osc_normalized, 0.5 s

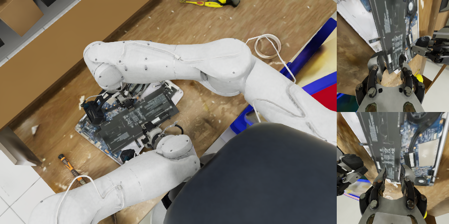R 457 -47 76, -25 7 -97, 95 -18 -26, 36. L 353 -28 76, 59 4 -80, 78 -26 57, 37. Camera 206 14 1002, 15 -15 -98, -70 -71 0

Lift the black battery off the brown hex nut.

[-0.002, 0.001, -0.066, 0.004, 0.003, 0.001, 0.40, -0.001, 0.004, -0.064, 0.000, -0.001, 0.000, 0.40]
